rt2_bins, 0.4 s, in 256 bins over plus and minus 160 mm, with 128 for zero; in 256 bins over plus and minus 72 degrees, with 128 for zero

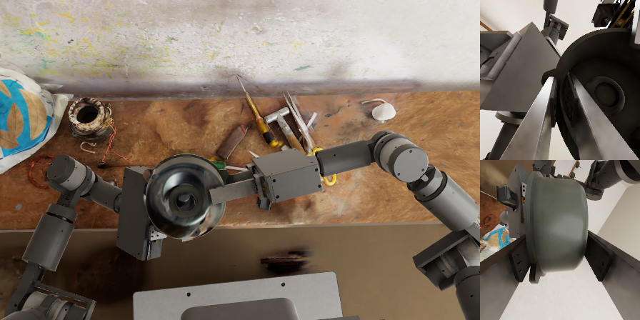R 311 15 374, -16 99 -1, -51 -7 86, 50. L 256 81 328, -50 -68 54, 84 -23 49, 9. Camera 76 0 1195, 33 -3 -94, -10 -100 0

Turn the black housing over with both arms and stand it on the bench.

0 122 131 119 133 101 129 226 132 133 112 133 102 128 255
